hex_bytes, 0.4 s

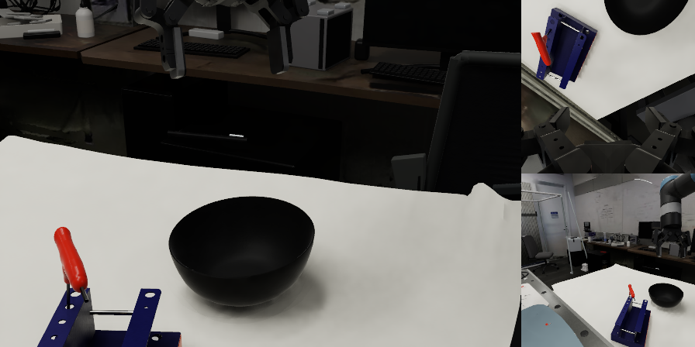R -25 140 527, 11 92 -38, 89 8 44, 85. Camera 436, 0 41 91, 100 0 0

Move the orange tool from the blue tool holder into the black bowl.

AF946DAB180C5DF831000
